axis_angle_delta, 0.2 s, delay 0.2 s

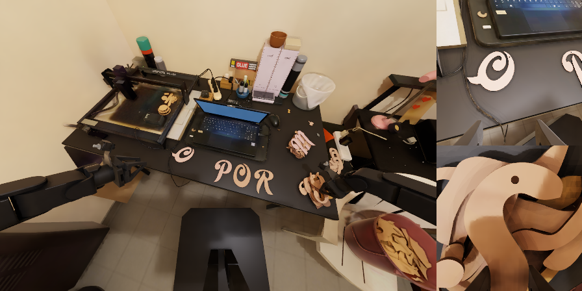R 334 -454 48, -1 8 -100, 45 -89 -7, 26. L 402 310 203, 61 -53 -58, -50 -83 23, 38. Base. Camera 217 27 644, 50 -1 -86, 0 -100 1

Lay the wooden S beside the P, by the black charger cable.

right position: 0.1 0.0 1.8; rotation: -0.25 -0.72 0.65 0.5; gripper: 2.0
left position: 0.0 0.0 0.0; rotation: -0.05 -0.95 -0.30 0.1; gripper: 3.9
base: 0.0 0.0 0.0
